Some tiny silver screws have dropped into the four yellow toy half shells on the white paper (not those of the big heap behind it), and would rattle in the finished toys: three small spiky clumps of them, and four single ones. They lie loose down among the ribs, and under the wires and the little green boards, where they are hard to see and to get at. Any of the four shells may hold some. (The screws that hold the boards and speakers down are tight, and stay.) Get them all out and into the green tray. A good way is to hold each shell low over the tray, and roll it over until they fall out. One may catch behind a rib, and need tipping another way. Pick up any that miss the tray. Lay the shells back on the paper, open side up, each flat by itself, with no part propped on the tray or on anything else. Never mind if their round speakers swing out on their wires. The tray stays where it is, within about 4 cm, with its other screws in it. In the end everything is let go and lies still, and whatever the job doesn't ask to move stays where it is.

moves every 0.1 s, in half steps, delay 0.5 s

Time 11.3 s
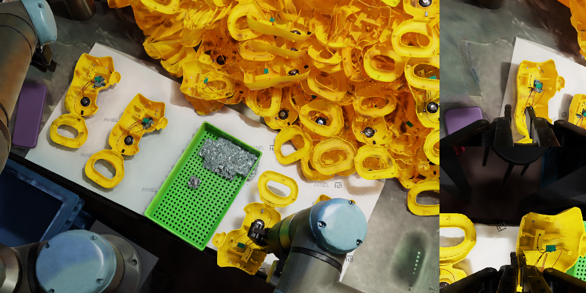C572 R523734275475597504411475538004 L408724371536593500591465480021

R500502500501500502516
hold
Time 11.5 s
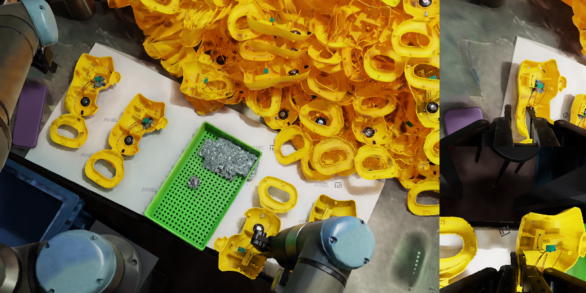C572 R523740274471596506412471537004 L408724371536593500591465480021

hold
hold
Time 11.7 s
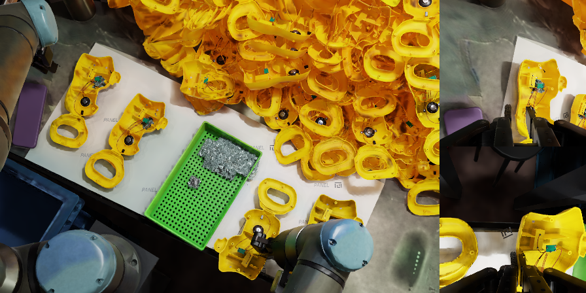C572 R523742274471595506412471538004 L408724371536593500591465480021

hold
R503486498 L509512499
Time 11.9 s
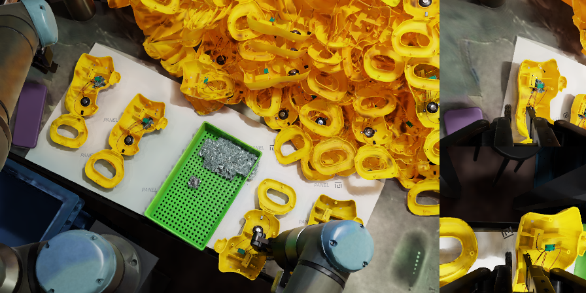C572 R523743274471595507412470537018 L408724371536593500591465480021

R508470498 L516526500
R521436499 L531554500
